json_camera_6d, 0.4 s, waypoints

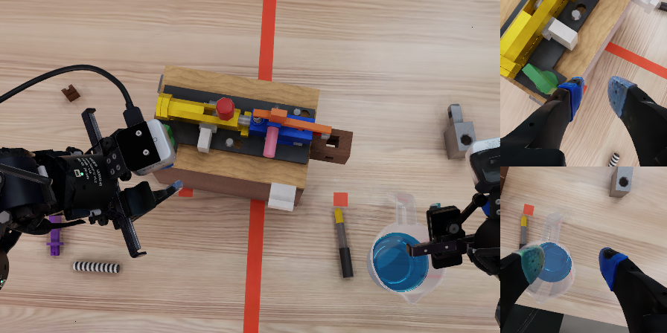R 230 46 652, -5 -24 97, 99 -17 0, 48. L -89 11 678, 63 -5 77, 37 90 -24, 23. Camera 819, 0 -24 -97
{"right": {"position": [0.230, 0.046, 0.652], "rotation": [-0.162, -0.956, -0.243, 0.986, -0.168, 0.005], "gripper": 0.048}, "left": {"position": [-0.089, 0.011, 0.678], "rotation": [0.678, -0.441, -0.588, 0.371, 0.896, -0.243], "gripper": 0.023}}

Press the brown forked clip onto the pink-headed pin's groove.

{"right": {"position": [0.230, 0.046, 0.651], "rotation": [-0.162, -0.956, -0.244, 0.986, -0.169, 0.006], "gripper": 0.049}, "left": {"position": [-0.130, 0.022, 0.696], "rotation": [0.881, 0.002, -0.473, 0.043, 0.995, 0.084], "gripper": 0.028}}
